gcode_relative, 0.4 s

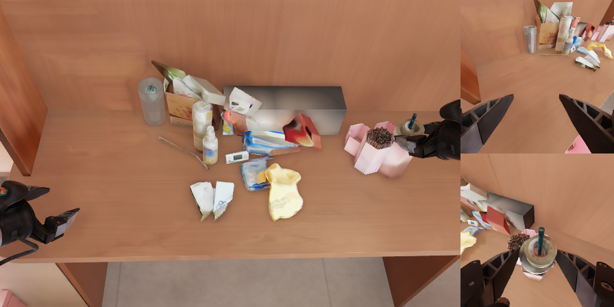R 570 -438 132, 68 37 -64, 47 -88 -1, 58. L 436 295 84, 66 -46 -59, -57 -82 0, 79. Camera 3 -6 849, 59 -5 -81, -3 -100 4

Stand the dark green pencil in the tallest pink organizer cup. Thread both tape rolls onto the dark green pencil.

T1 G91 G1 X0.4 Y-1.0 Z-2.1 A-0.4 B-0.4 C0.1 S79.6
T2 G91 G1 X0.0 Y0.0 Z0.0 A0.0 B0.0 C0.0 S79.6
